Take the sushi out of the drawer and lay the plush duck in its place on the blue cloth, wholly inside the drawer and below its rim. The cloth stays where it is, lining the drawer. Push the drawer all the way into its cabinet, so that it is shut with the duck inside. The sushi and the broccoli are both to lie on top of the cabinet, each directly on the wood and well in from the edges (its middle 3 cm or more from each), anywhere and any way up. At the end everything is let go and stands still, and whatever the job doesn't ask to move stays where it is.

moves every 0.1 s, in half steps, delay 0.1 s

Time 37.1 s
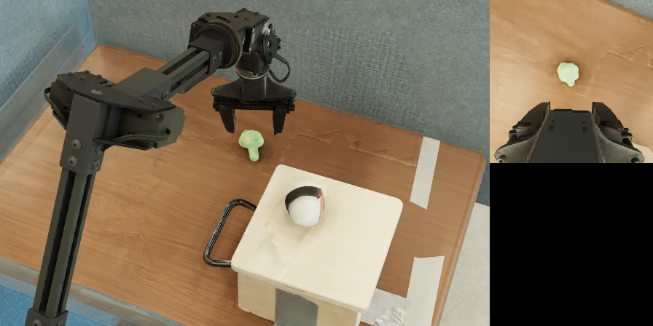C550 R507686419501600501400501500048

R493550539498474502500
R491558525498484504500
R489568511496496503500
R490560503
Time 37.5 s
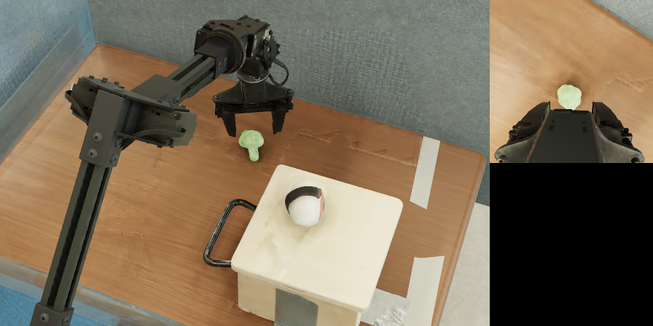C550 R507695424499600499401499490048

R490550501
R490534499
R492522501
R492516501
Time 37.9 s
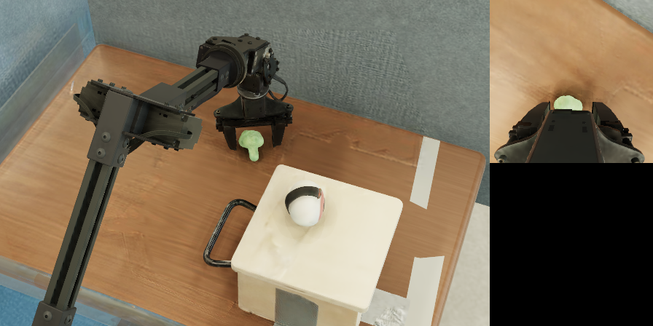C550 R507700425500600500401500490048

R492512501
R492510503
R492510503
R494508503500498500494
